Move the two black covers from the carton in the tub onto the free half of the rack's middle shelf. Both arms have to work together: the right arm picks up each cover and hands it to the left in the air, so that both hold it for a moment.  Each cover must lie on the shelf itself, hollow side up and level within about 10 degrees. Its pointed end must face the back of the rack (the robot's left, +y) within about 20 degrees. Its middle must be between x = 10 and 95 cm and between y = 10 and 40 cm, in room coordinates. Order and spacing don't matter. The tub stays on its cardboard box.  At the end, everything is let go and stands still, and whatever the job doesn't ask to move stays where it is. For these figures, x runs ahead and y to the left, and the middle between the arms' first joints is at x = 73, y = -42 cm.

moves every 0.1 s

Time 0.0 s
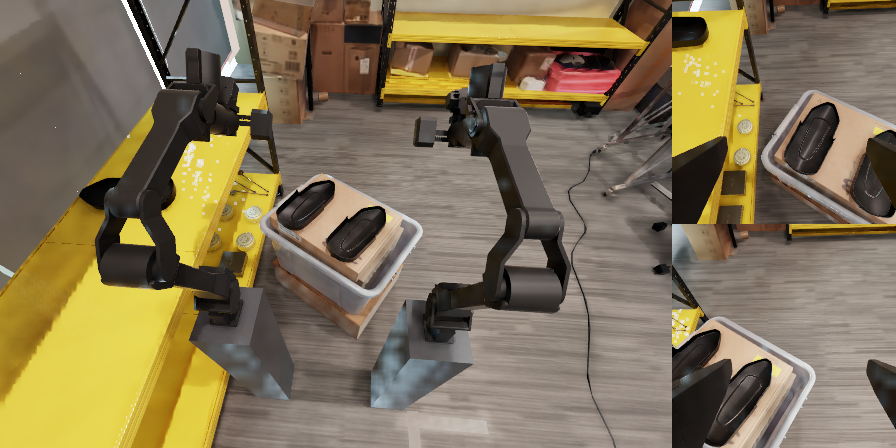C552 R567608405503564577600501495087 L444607410506565575600501491087

R499502502
R495509507498501502500
R490520514496503505500
R485532520493505508500
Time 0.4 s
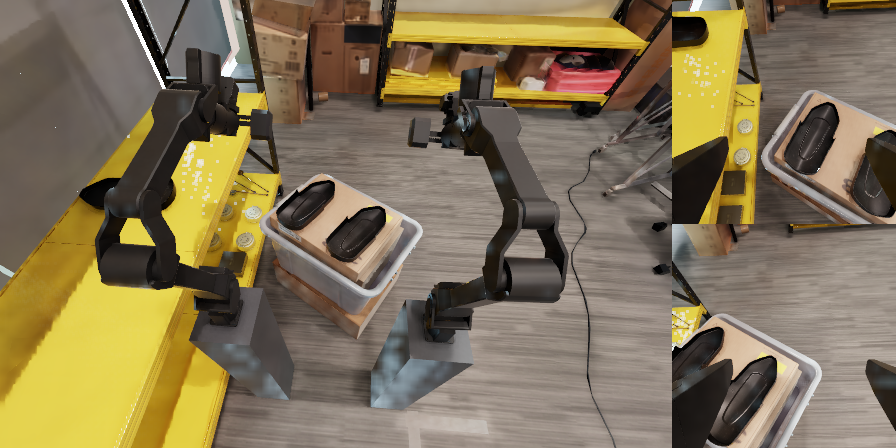C552 R564613409502567574600505493086 L444607410506566575600501491086

R479541524492506509500
R473551525490507510500
R467559524489509510500
R462567521488510509500
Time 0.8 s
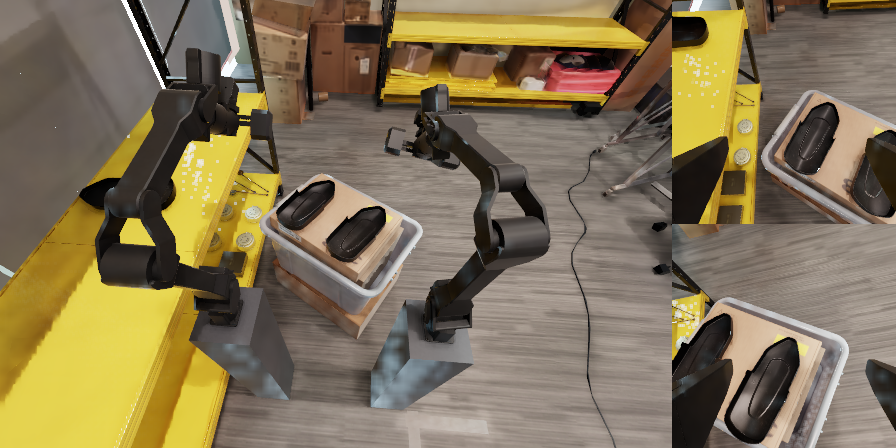C552 R555631417501576565597514482086 L444607410506566575600501491086

R459575516488512508500
R457580508488512507500
R457581499488513505500
R458582491489513503500
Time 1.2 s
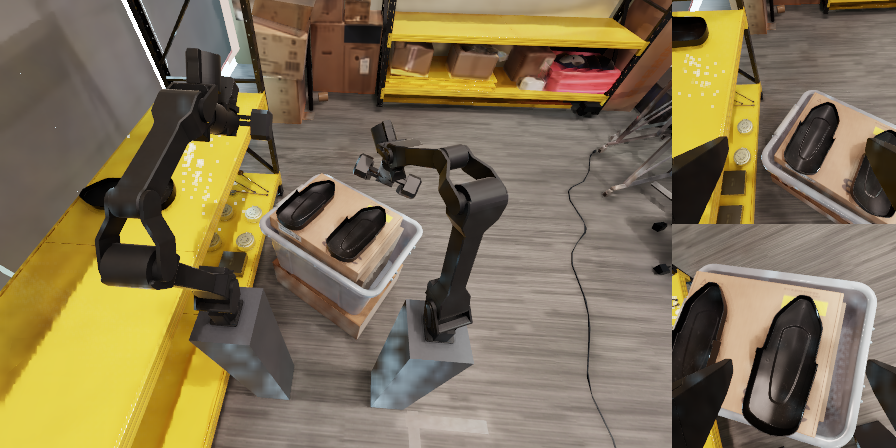C552 R535666419504587549591517461086 L444607410506566575600501491086

R461581483491513502500
R467579477492513500500
R473573472493513499500
R478565469495511498500
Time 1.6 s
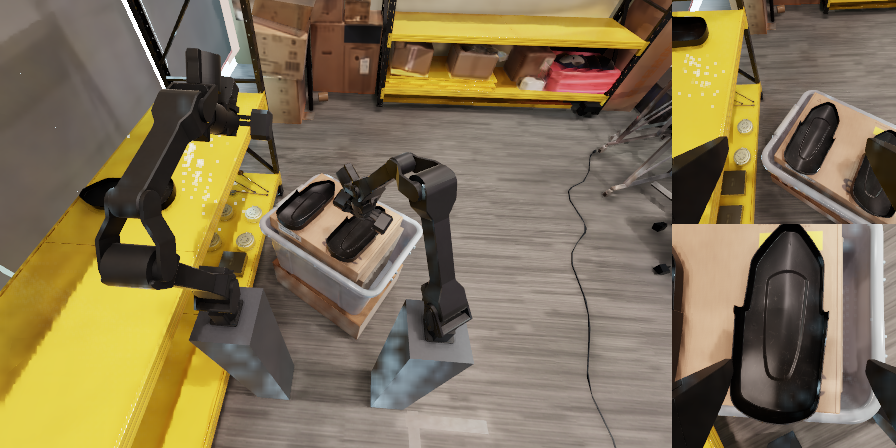C552 R523696409513591538582511444086 L444607410506566575600501491086

R484557469497509497500
R489548471498508497500
R493537476499507498500
R497527481499505498500
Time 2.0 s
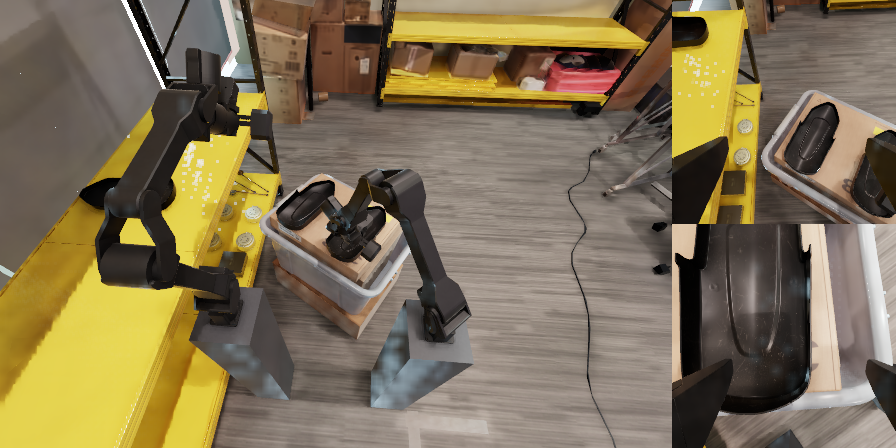C552 R519713399520592534577507436086 L444607410506566575600501491086

R499516488500503499500
R500506495
hold
hold
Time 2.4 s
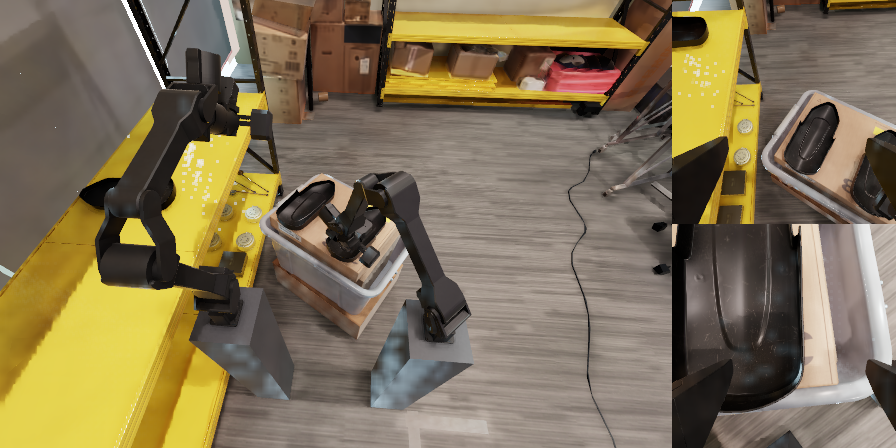C552 R519717396522592534575506435086 L444607410506566575600501491086

hold
hold
R501505502500501500460 L500500500497493499460
R503511504500501500460 L499500500493486498460
R504514505499501500471 L499499499492483498472
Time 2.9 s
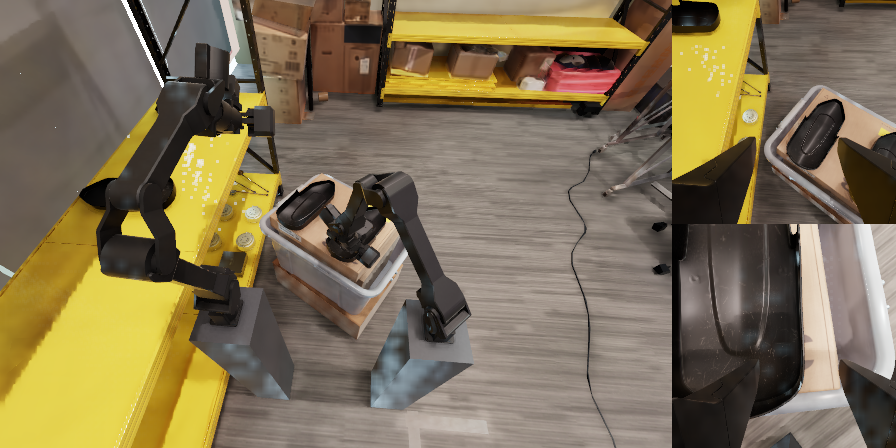C552 R520719397522592534575506434051 L444607410500569573600500500051

R503513505499501500493 L498499499492483498493
R502513505500501500510 L499500500492483499510
R504514504 L499500500492483498500
R504514504 L499500500494487499500
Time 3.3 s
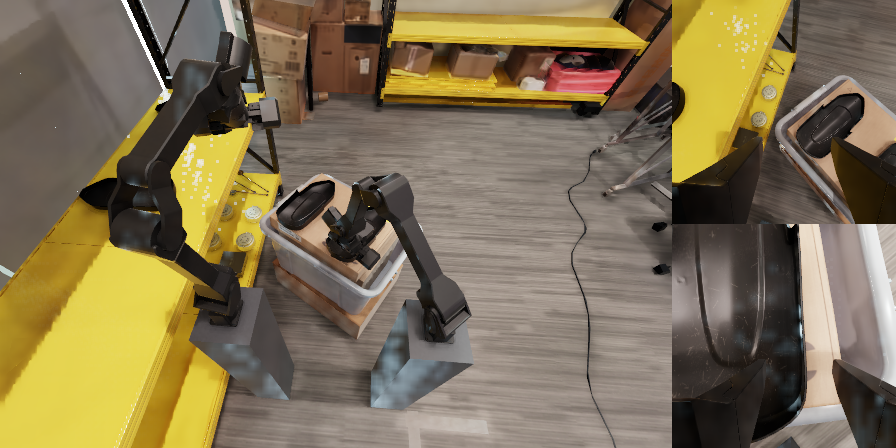C552 R521724398523592533574506433043 L444607410485577562597500523043

R504514505 L499499500497491499500
R503514505 L500500500498494499500
R503514505 L500500499497494499500
R503513505 L500499500497494499500
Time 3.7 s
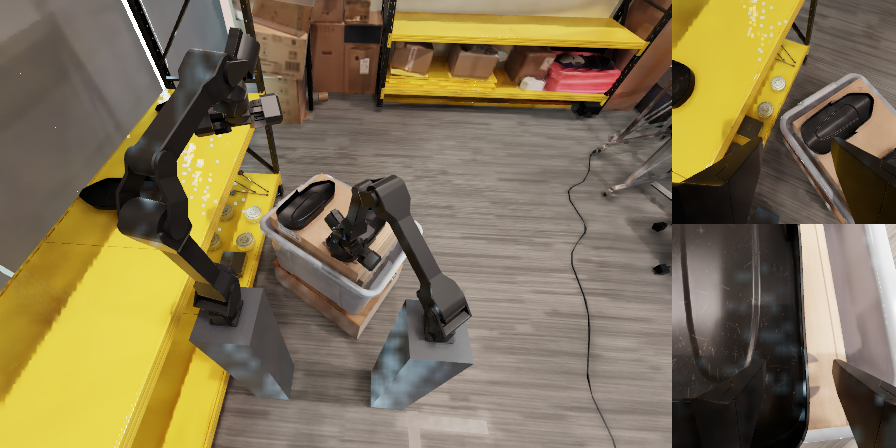C552 R523731400523592533574506432043 L443607410479580556594501535043

R503511504 L500499500498495500500
R502507503 L500500500496490499500
R500505502 L500500499493486498500
R500502501500501500460 L500500500495490499500
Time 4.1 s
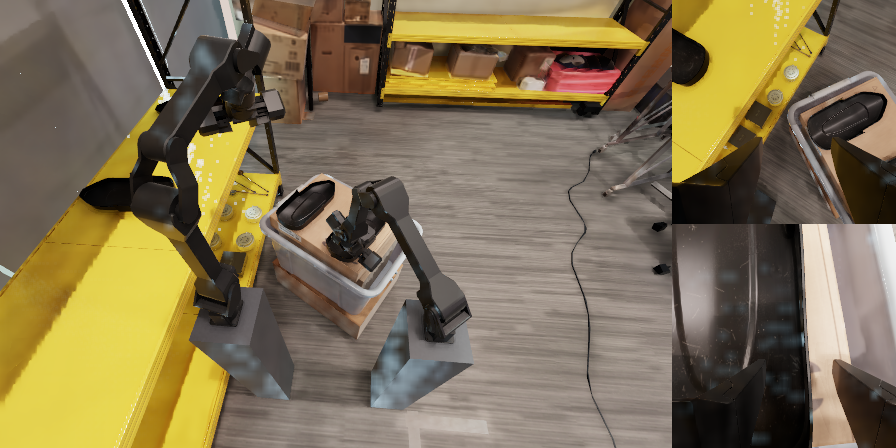C552 R524733401523592533573506432036 L444607409472584547588502548043

R500501500500501500460 L500500500498497500500
R499500500500500500470
R500500500500500500492
R500500500
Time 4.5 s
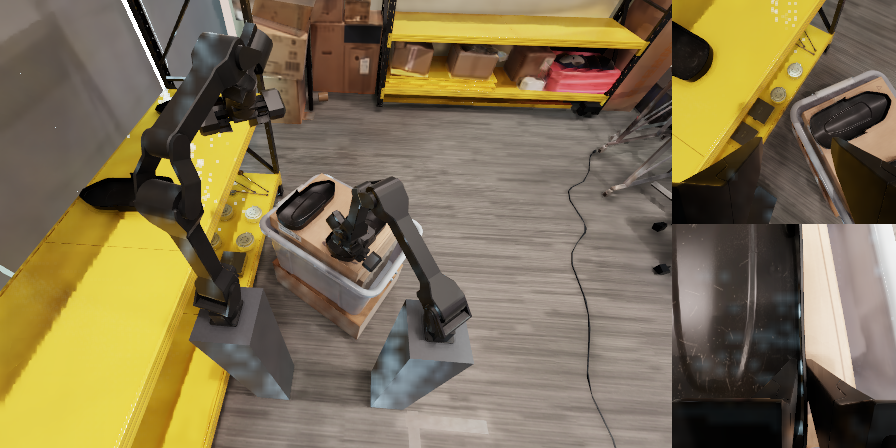C552 R524733401523592533573506432004 L443607410471584546587503549043

hold
hold
R500495500
R500490500
R500488500
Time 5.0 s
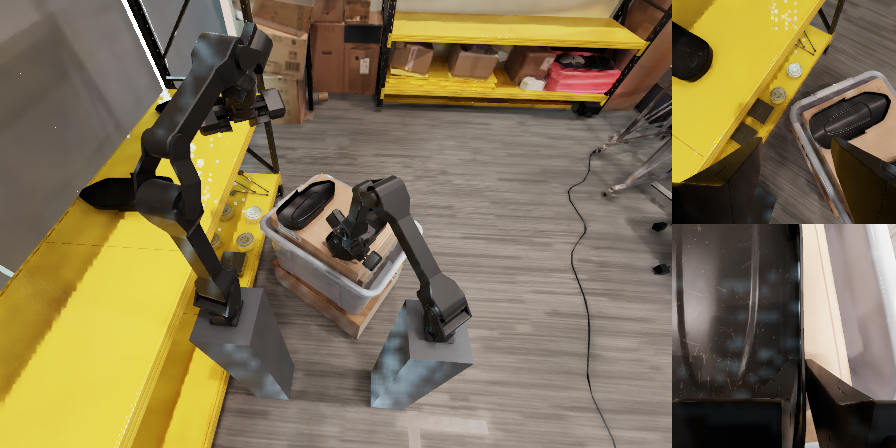C552 R524732401523592532573506432004 L443607410471584546587503549043

R500488500
R500489500
R500491500
R500493500
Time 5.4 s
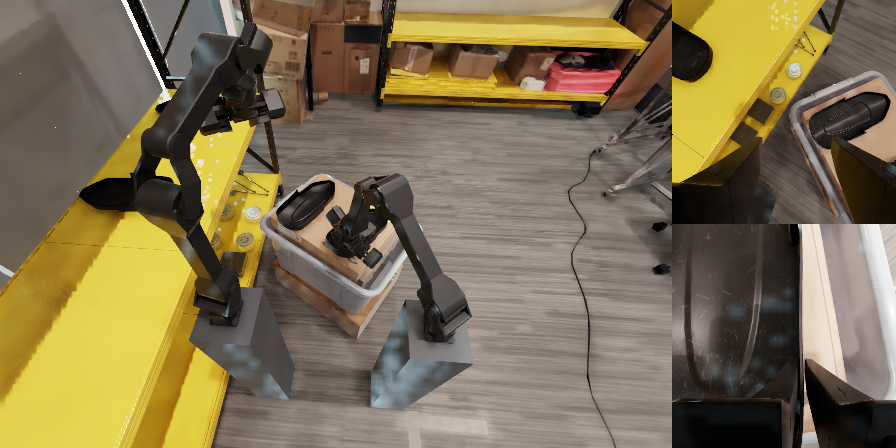C552 R524728401523592532573505432003 L444607410471584546587503549043

R500493500
R500493500
R500493500
R500494500
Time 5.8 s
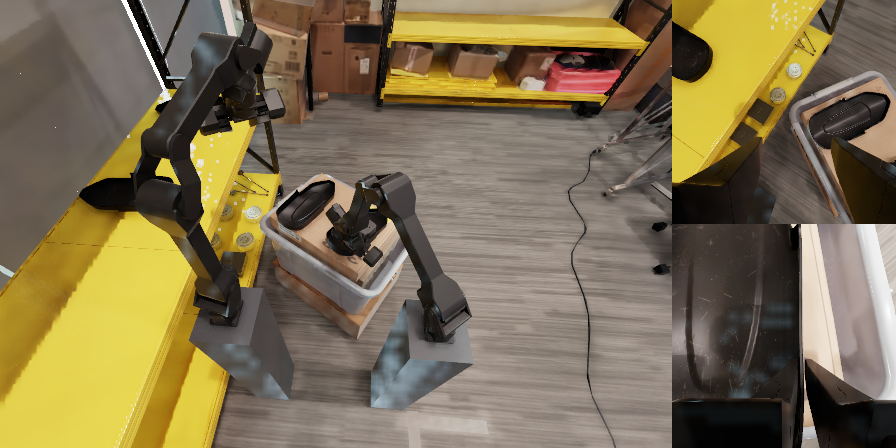C552 R524725401523592532573505432003 L444607410471584546587503549043

R500495500
R499494501
R500495500
R500495500
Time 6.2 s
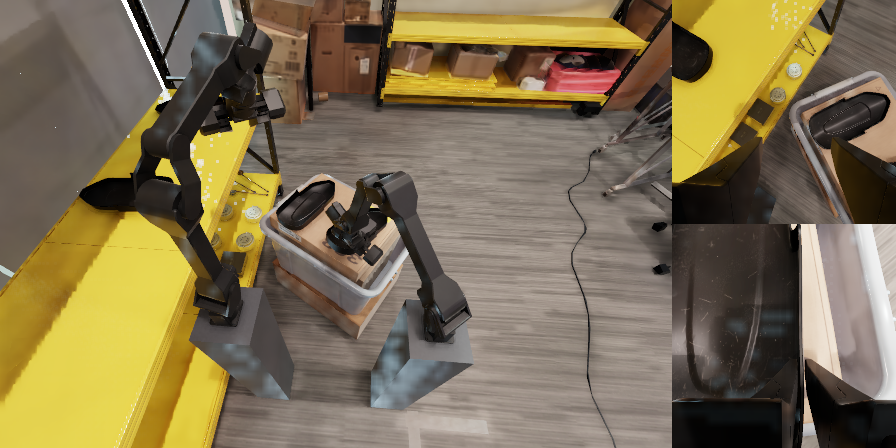C552 R524723401523592532573505432003 L444607410471584546587503549043

R500495500
R500494500
R499494501
R499495501
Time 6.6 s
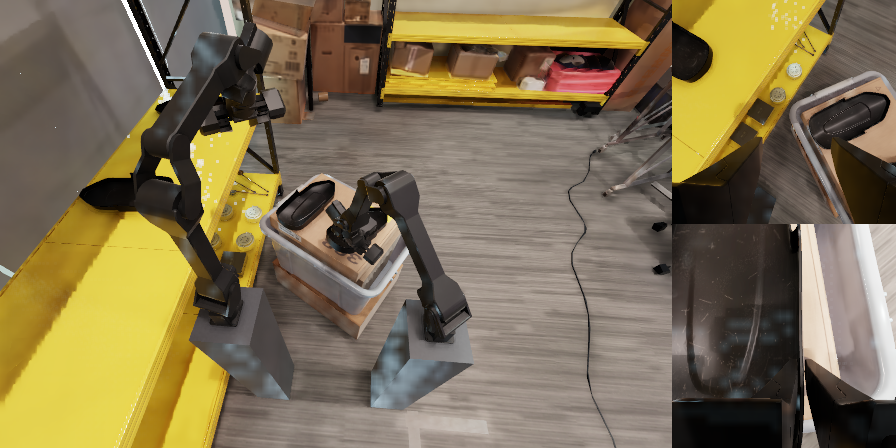C552 R524721401523592532573505432003 L444607410471584546587503549043

R500495501
R499495501
R500496500
R500498500
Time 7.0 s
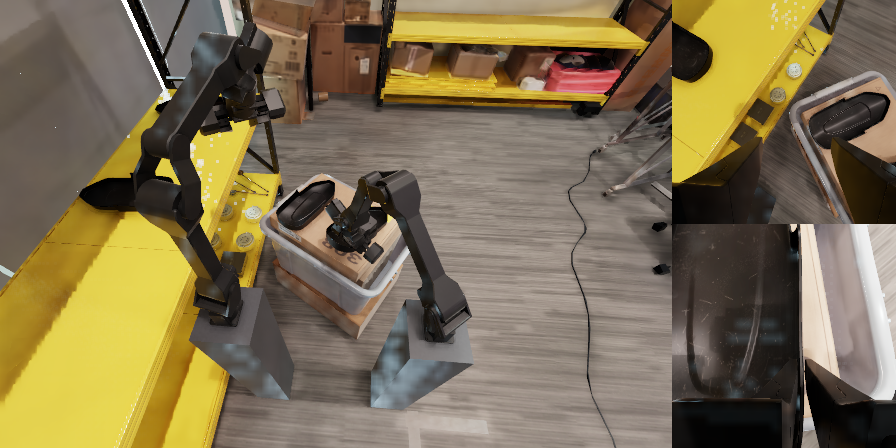C552 R524720401523592532573505432003 L444607410471584546587503549043

hold
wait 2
R498498501500498500497
R494494504499495501497
R488489508498491501497
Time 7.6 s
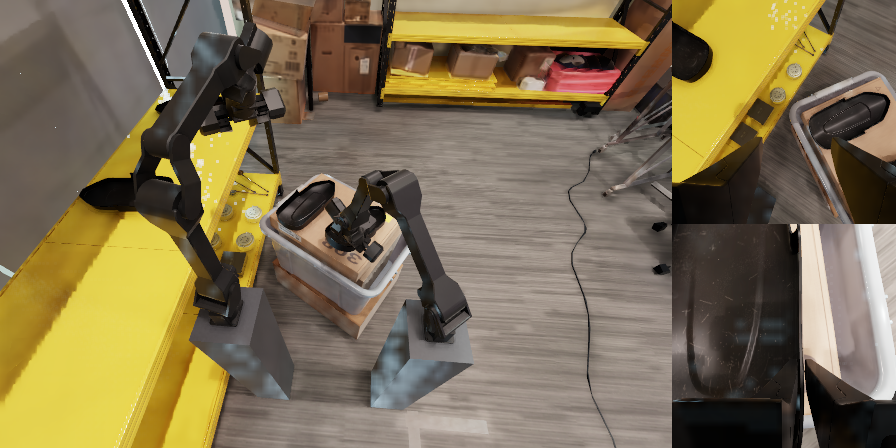C552 R522718402521592532576505435003 L444607410471584546587503549043

R482482512497486501497
R477476514497481502497
R473470516497477502497
R471464516498474502497
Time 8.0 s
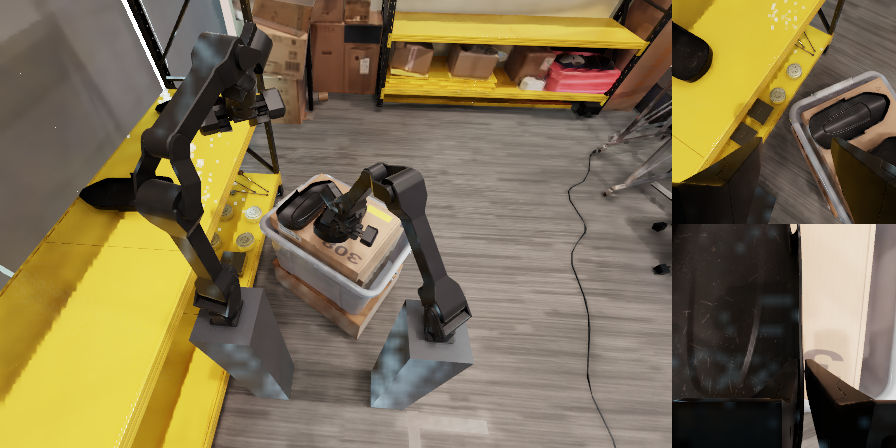C552 R513709408510594532590505458003 L444607410471584546587503549043

R469458515499472502497
R469454514500470502497
R469451512501469502497
R471448509502469502497
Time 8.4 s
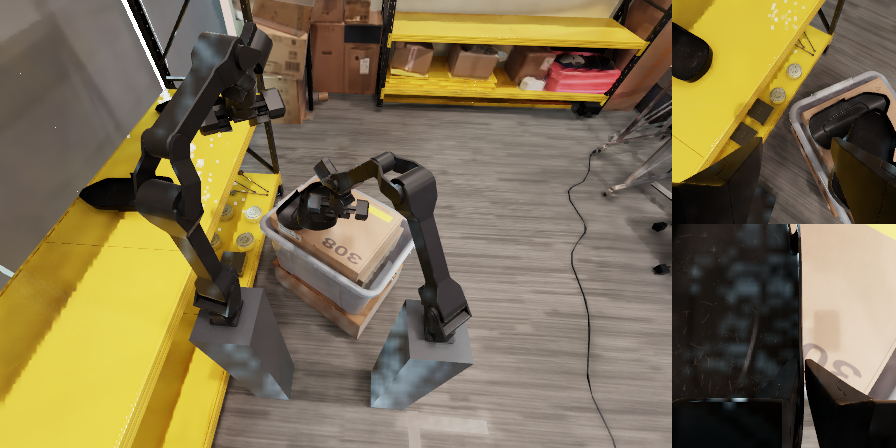C552 R501691413493594533600508497003 L444607410471584546587503549043

R473447506503470502497
R475447503504470502497
R479449501505472502497
R482453498505474501497
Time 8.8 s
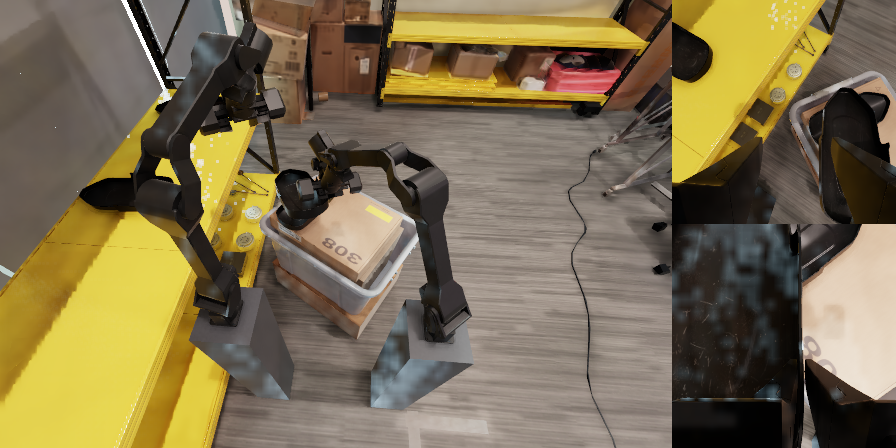C552 R492670414478592532592510537003 L444607410471584546587503549043

R485459497505478501497
R488465496505482501497
R491474496504487501497
R495484498503492501497
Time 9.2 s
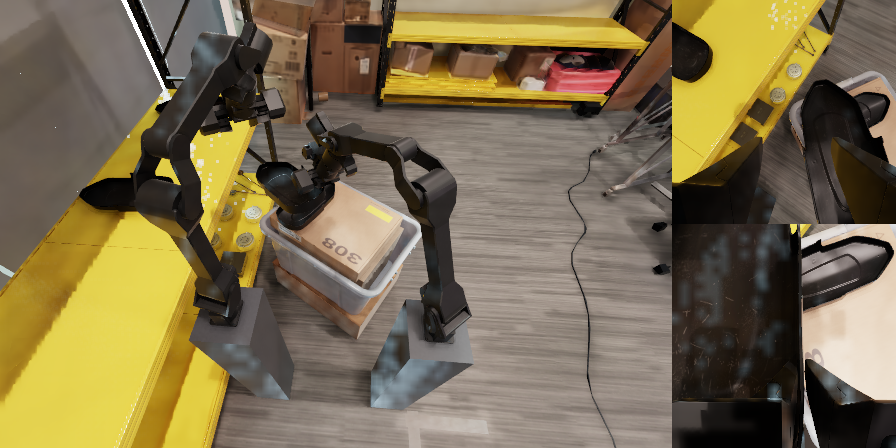C552 R488658413469590531582509557003 L444607410471584546587503549043

R498494499501496501497
hold
hold
hold
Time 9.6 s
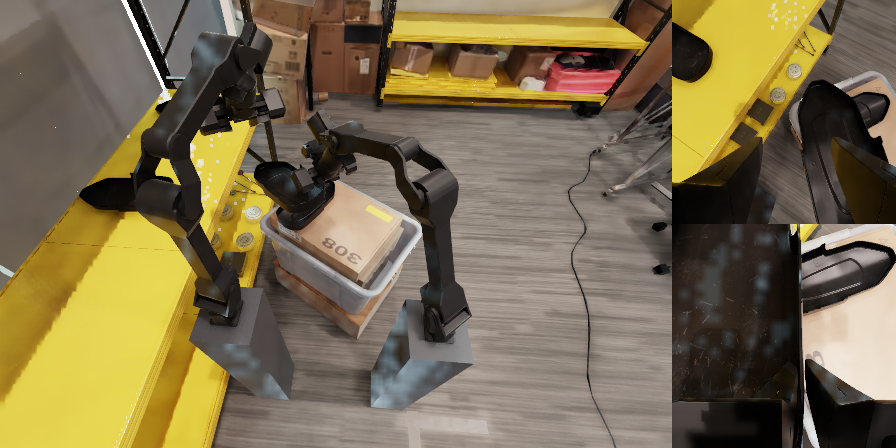C552 R488657413468590530580509559003 L444607410471584546587503549043

hold
hold
hold
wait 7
L502508501498499497500
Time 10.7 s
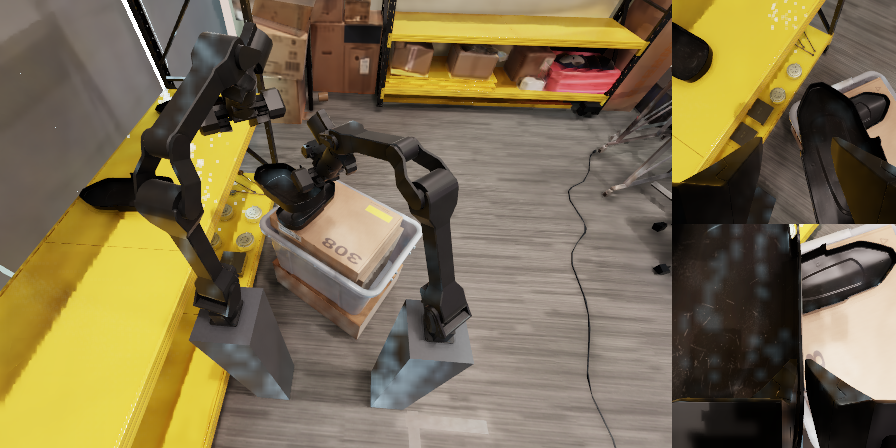C552 R488657413468590530580509559003 L444607410472584546587503549043

L508529503491497491500
L517554502483495484500
L523569499477492479500
L523569494475490478500
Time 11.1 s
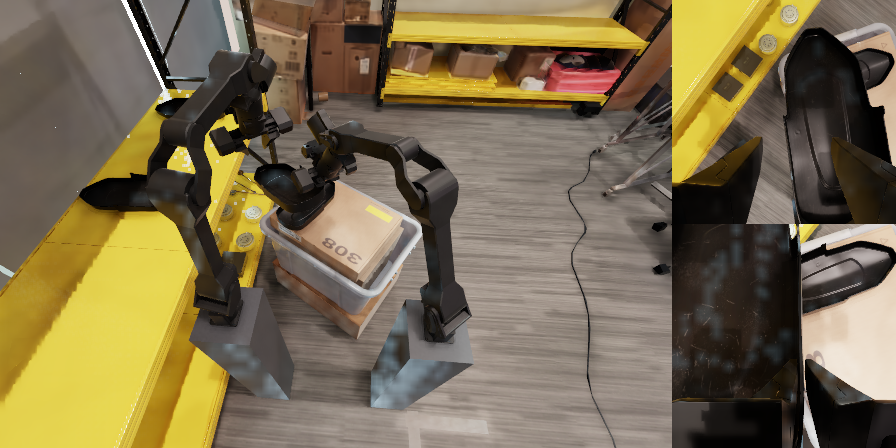C552 R488657413468590530580509559003 L450628410489597523582496557043

L519556492478489480500
L513535493485492487500
L506515496493496495500
L501504499
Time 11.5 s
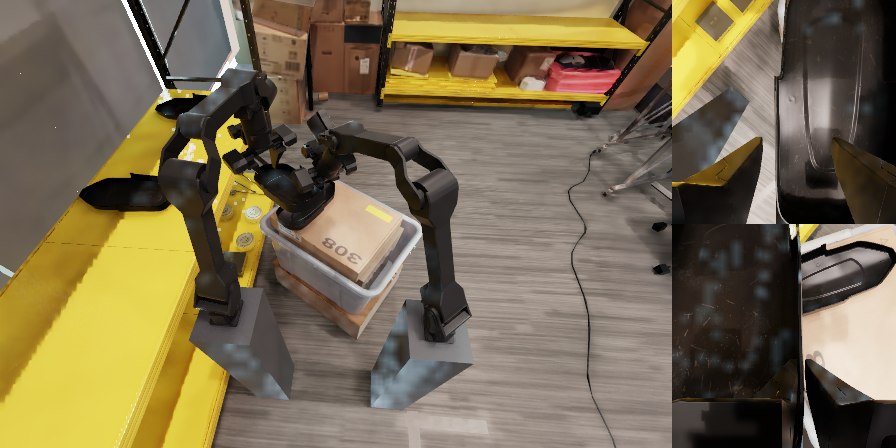C552 R488657413468590530580509559003 L455640407503600506575494566043

hold
hold
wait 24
L500506500498500497500
L498511500496500496500
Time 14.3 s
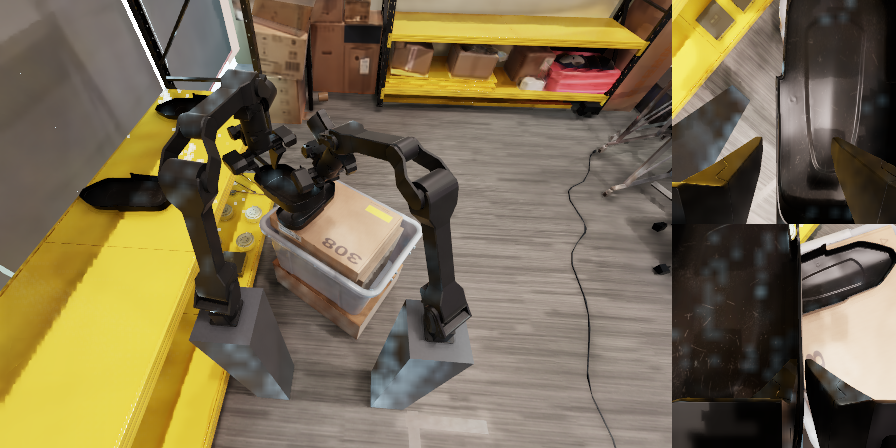C552 R488657413468590530580509559003 L454641407504600504575494566043

L499515499493501495500
L499516498493501495500
L499510499496500497500
L499509499496500496500
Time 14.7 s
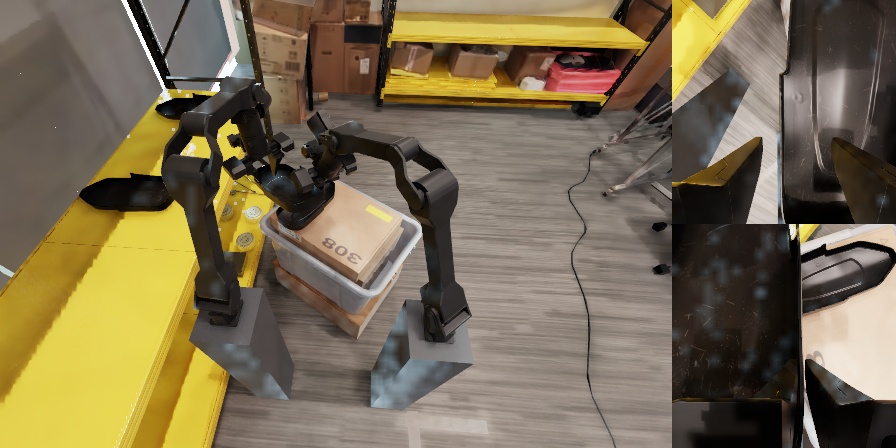C552 R488657413468590530580509559003 L454647407510599496575495566043

L499512499495500496500
L499514499494500495500
L499512499495500496500
L499510499496501496500
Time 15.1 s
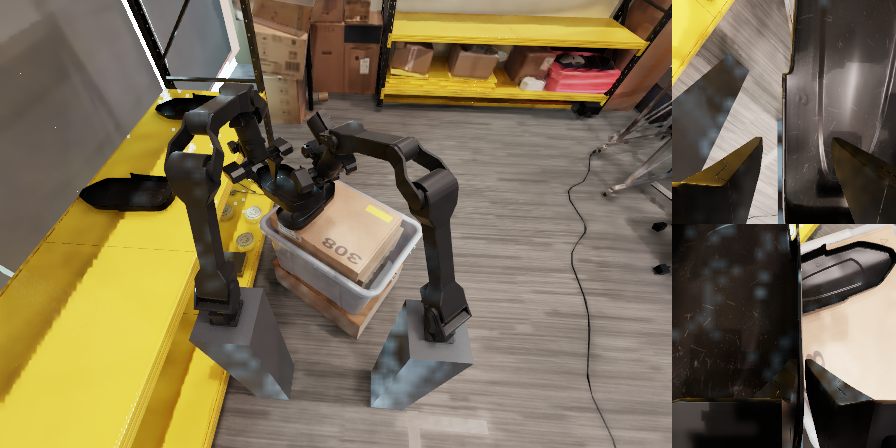C552 R488657413468590530580509559003 L453651406516598490574495567043

L499509499497501498500
L500509499
L499509499
L499508500
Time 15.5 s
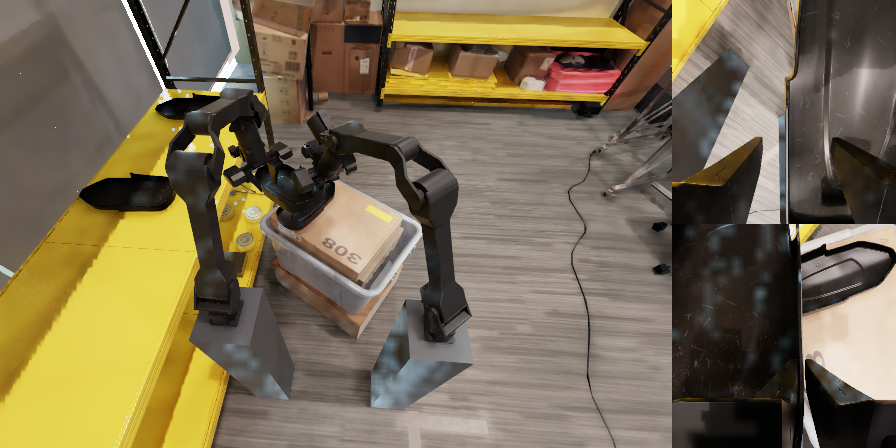C552 R488657413468590530580509559003 L453655406517598488575495566043

L499507500
L499506499
L499506500
L500505500
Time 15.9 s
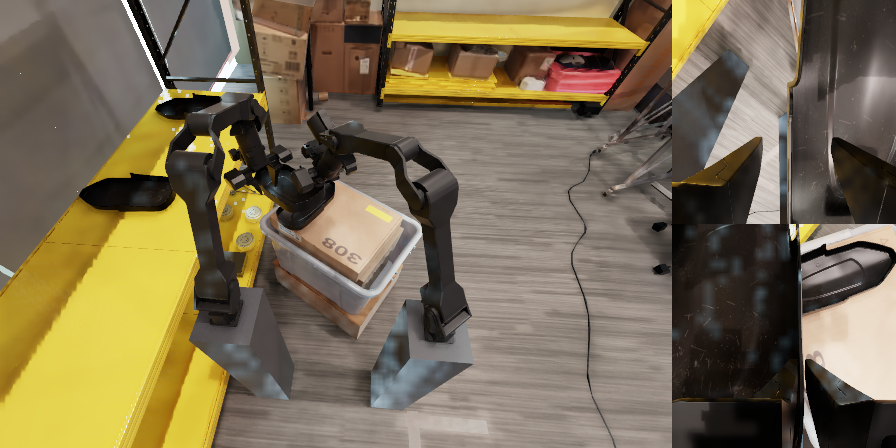C552 R488657413468590530580509559003 L453657406517598488575495566043

L500504499
L499505500
L499505500
L499505500
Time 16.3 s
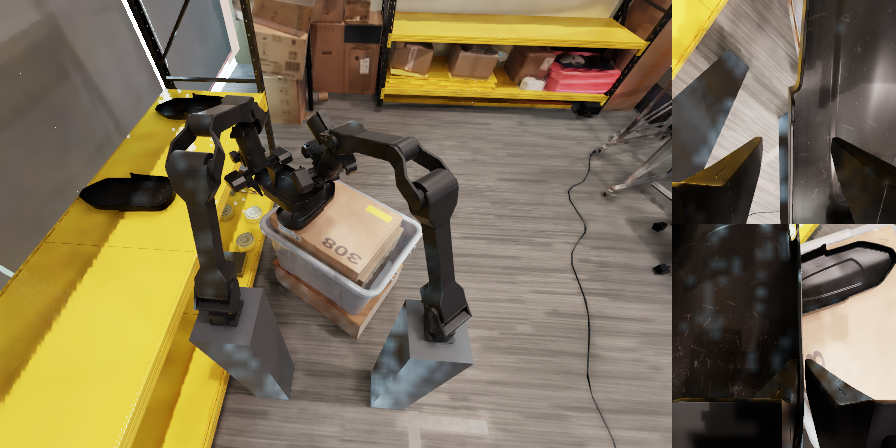C552 R488657413468590530580509559003 L453659406517598488575495566043

L500505500
L499504500
L499504499
L499505499
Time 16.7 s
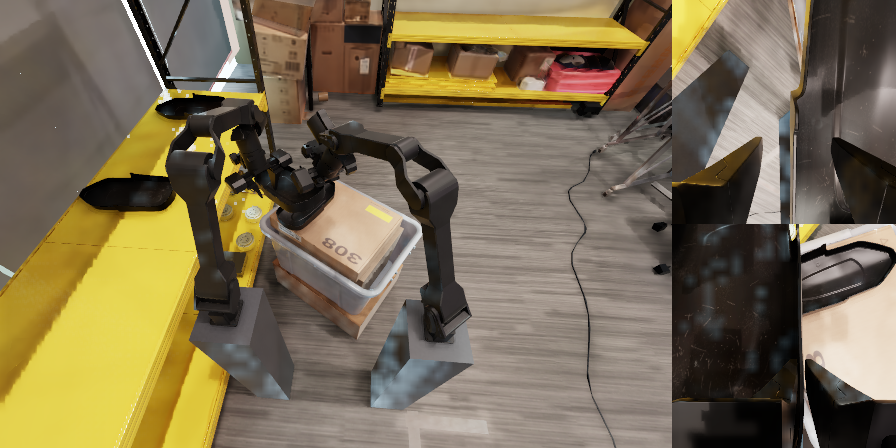C552 R488657413468590530580509559003 L452661406517598488575495566043

L500505499
L500502500500500500460
L500501500500500500460
L500500500500500500472
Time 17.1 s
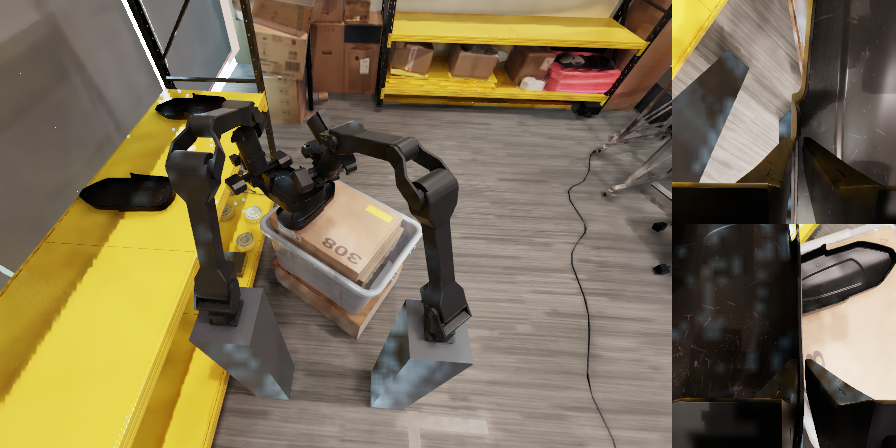C552 R488657413468590530580509559003 L452661406517598488575495566007

L500500500500500500493
hold
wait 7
R500499500500500500540
R500499500500500500540
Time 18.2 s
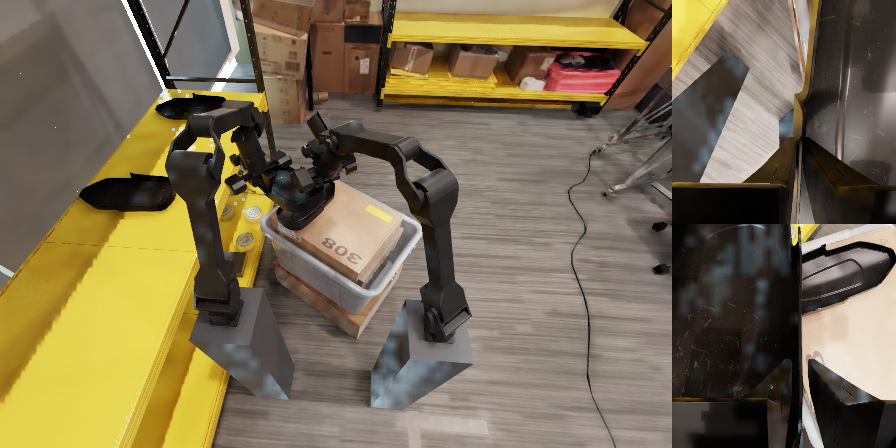C552 R488657413468590530580509559021 L452662406517598488575495566003

R501498500500500500533
R502498499500501500512
R502492498
R502489498
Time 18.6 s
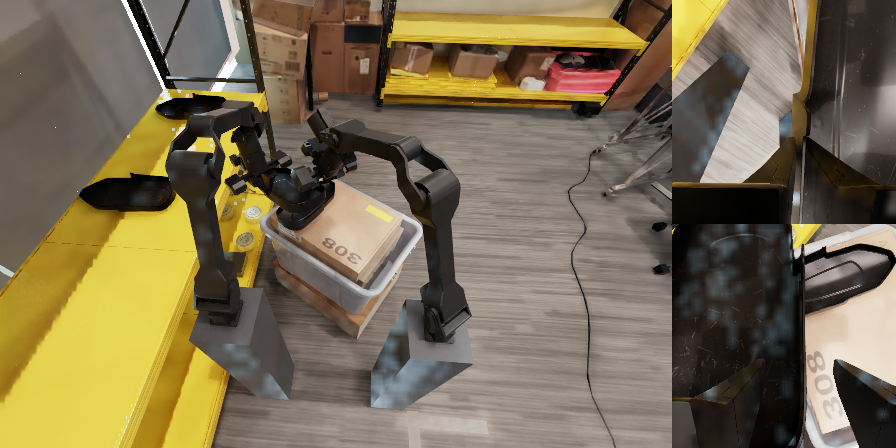C552 R488655412467589531580509559044 L452662406517598488575495566002

R502485498
R502485498
R502486498
R503485498
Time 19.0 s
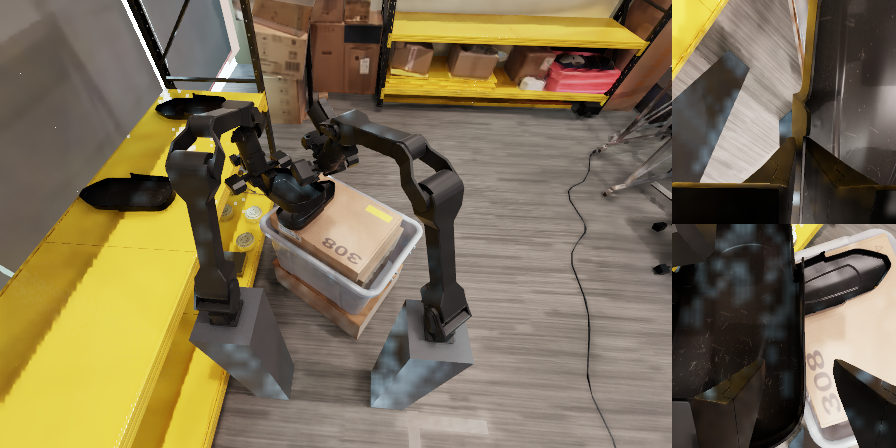C552 R489649412467589531580509559044 L452662406517598488575495566002

R503485498
R502491499
R500497499
R500500500
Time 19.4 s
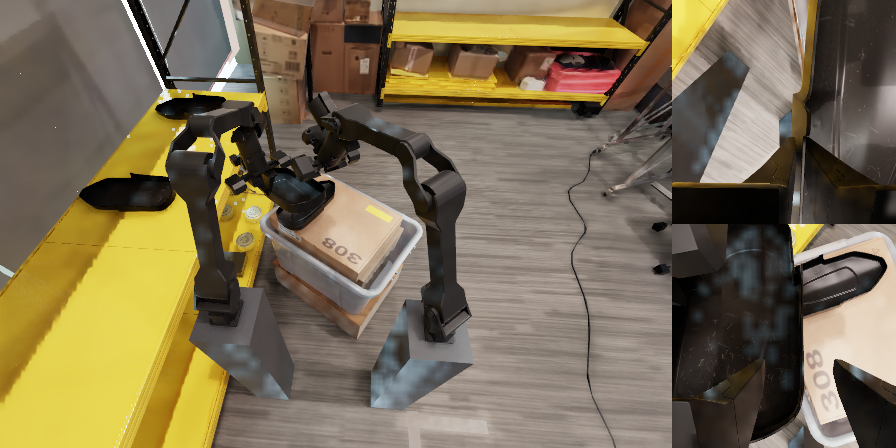C552 R489645411467589531580509559044 L452662406517598488575495566002

hold
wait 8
L498501500
L491501502501498500498
L483502505501497500498
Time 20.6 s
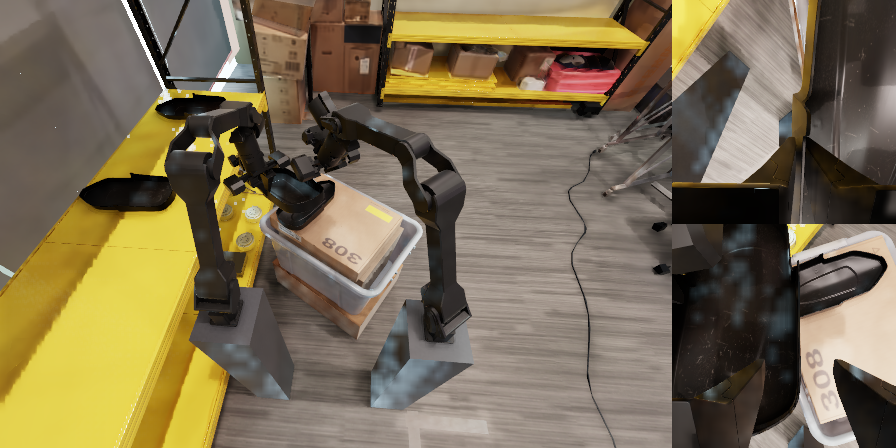C552 R489645411467589531580509559044 L450662406518598488574495567002

L473502508502496500498
L464502509502495500498
L455503509503494499498
L447504507503493499498
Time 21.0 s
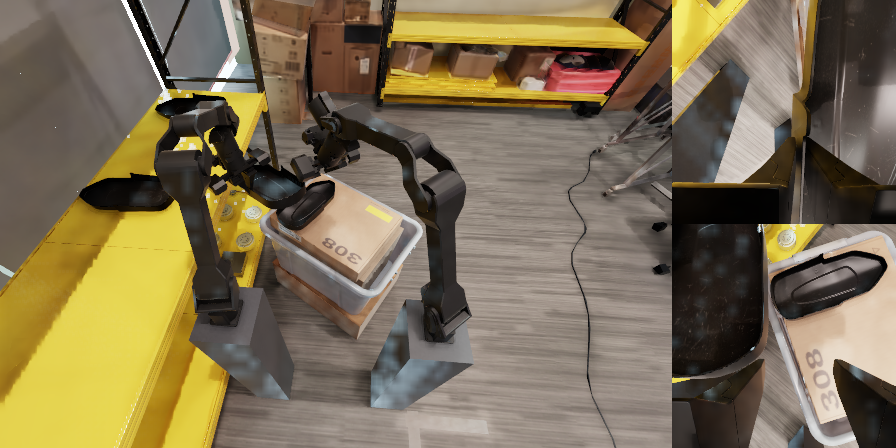C552 R489645411467589531580509559044 L435663409519598492568492573002

L439505503504492500498
L433505499504492501498
L427506493504491501498
L423505486504490501498
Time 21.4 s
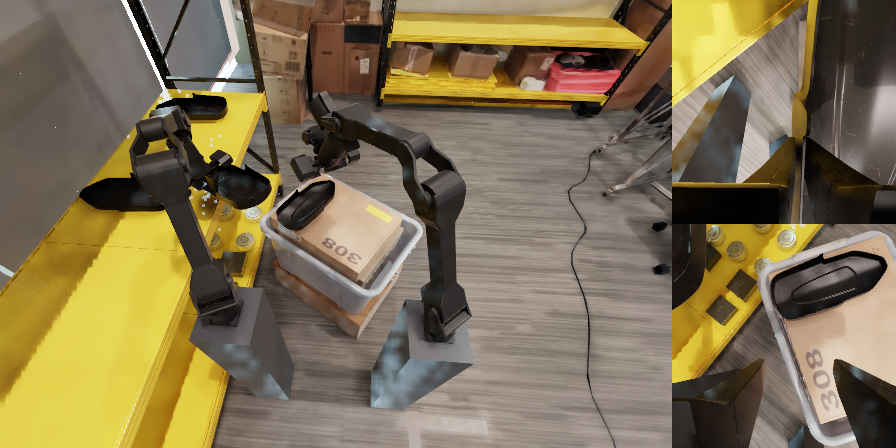C552 R489645411467589531580509559044 L411665408519598499561489579002

L418505478505489502498
L418507469504489502498
L418508459504489503498
L419507450504489503498
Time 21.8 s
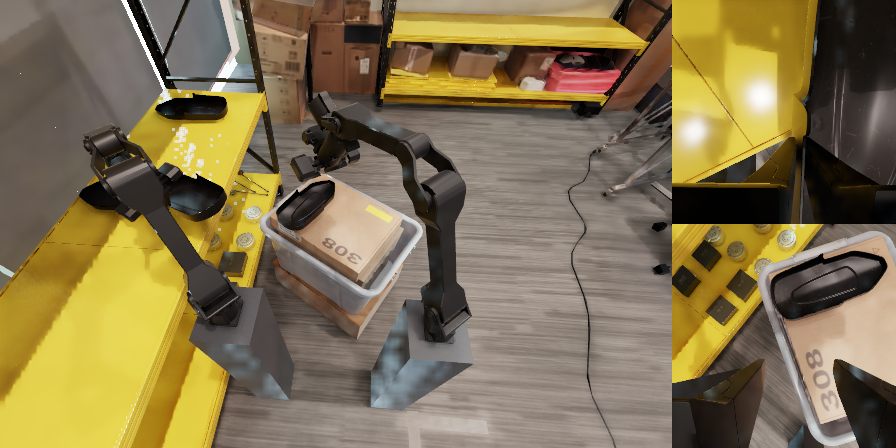C552 R489645411467589531580509559044 L375669393516598508546485587002

L423507441504488504498
L429507432503488504498
L436508425502488504498
L443507420502489505498
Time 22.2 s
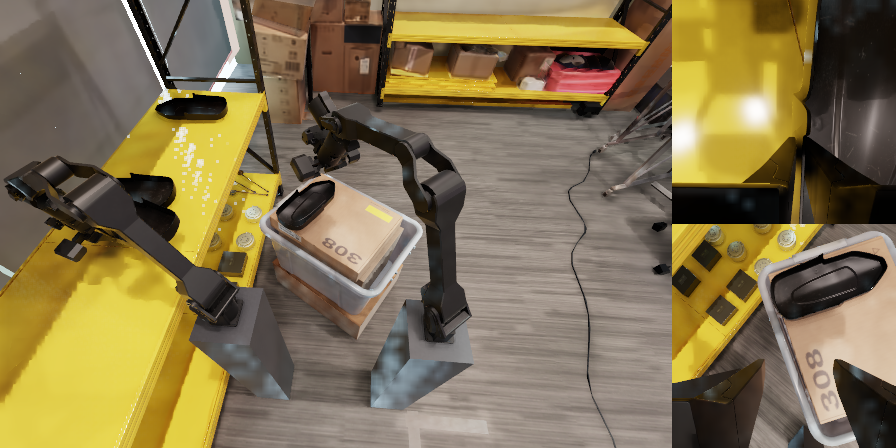C552 R489645411467589531580509559044 L351671369511598514534483593002

L452507417502489505498
L461507414501489505498
L470507413500490505498
L478507416499491504498
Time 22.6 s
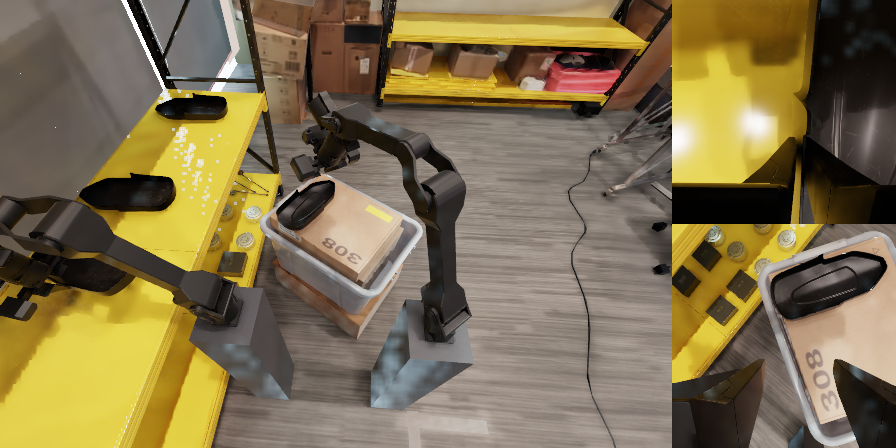C552 R489645411467589531580509559044 L335675335502599517520483596002

L486506420499491504498
L493505425499492504498
L499505431499493503498
L502505440499493502498
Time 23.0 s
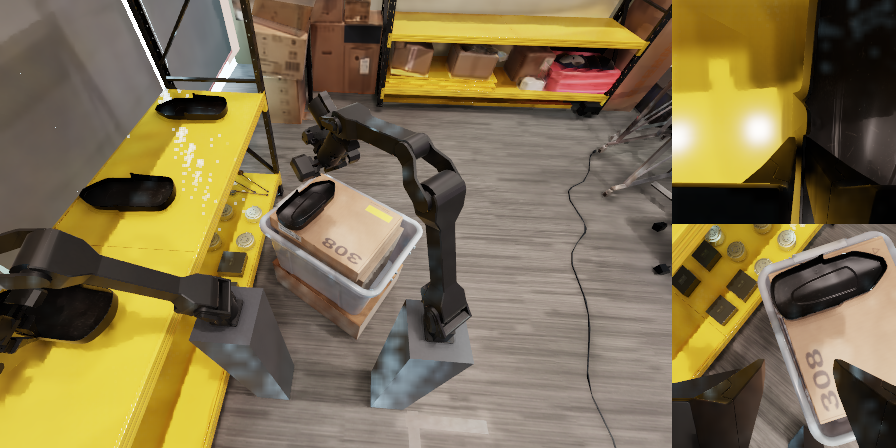C552 R489645411467589531580509559044 L333678302495599516508485598002

L504503450499494503498
L505503461499496502498
L504502471499498501498
L502501484
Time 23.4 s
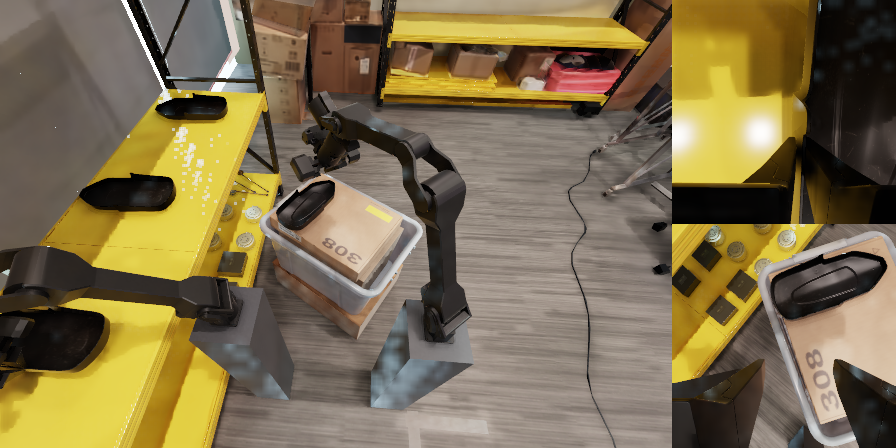C552 R489645411467589531580509559044 L334679288492599514503486599002

L501500494
hold
hold
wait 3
R498504502500498500500
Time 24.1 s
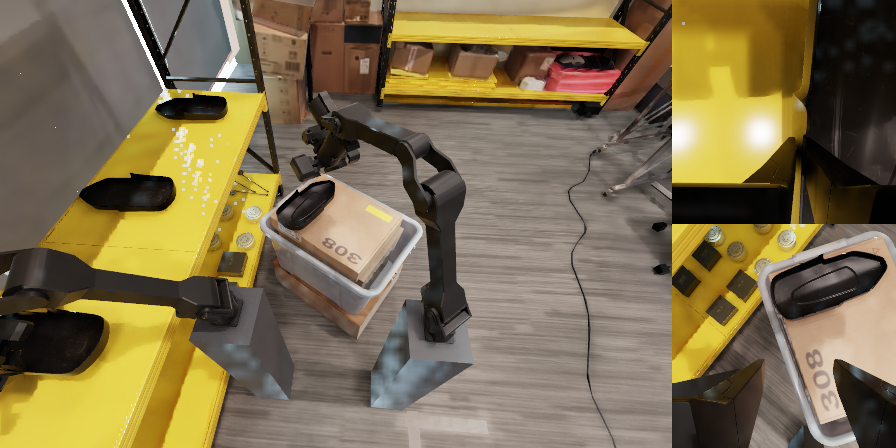C552 R489645411467589531580509559044 L335679287492599514503486599002

R490517508501495500500
R481532518503491500500
R473548523505487501500
R469561525506484502500
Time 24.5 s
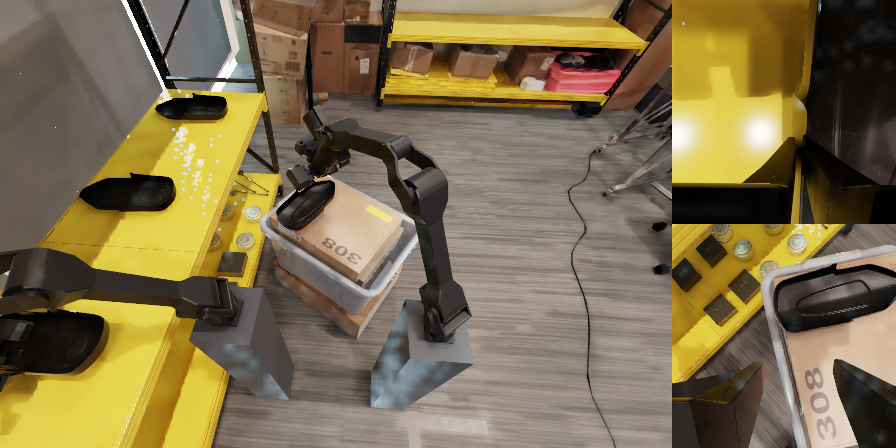C552 R482660418462588530572507569044 L335679287492599514503486599002

R468572523507482502500
R470579520508481502500
R474581514509480502500
R479578508509481502500
